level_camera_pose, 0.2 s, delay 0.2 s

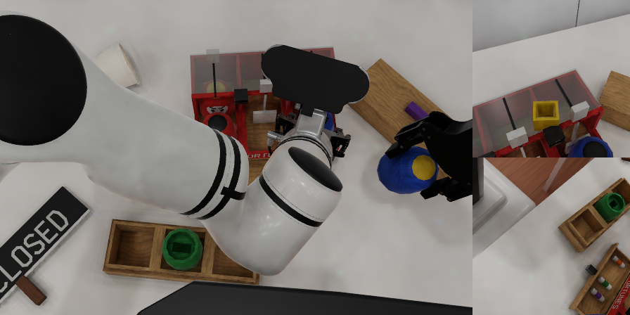R 194 537 195, -38 92 5, -66 -31 68, 51. L 101 638 287, 19 81 55, 94 0 -34, 57. Camera 764, 0 93 36, 100 0 0
R548634299462592505434469568051 L525659322519581555594500466057

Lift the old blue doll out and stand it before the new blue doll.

R548634299462592505434469568010 L526661322519582554594500467056
